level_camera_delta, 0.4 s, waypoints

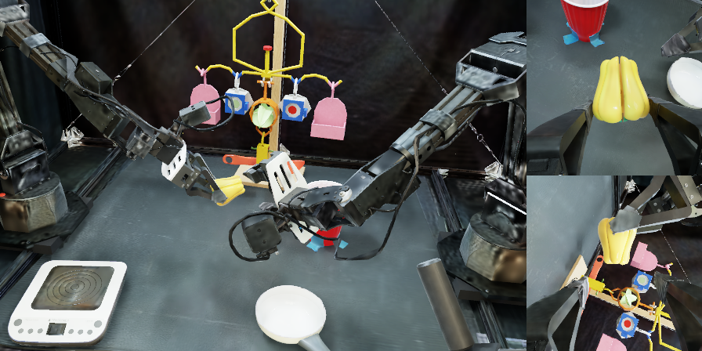R 3 427 739, -61 33 72, -42 -91 7, 62. L -65 459 783, 79 60 8, 23 -17 -96, 49. Camera 618, 2 47 88, 100 -4 0

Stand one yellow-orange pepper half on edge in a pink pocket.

R494499500500500500501 L504497504501503498459
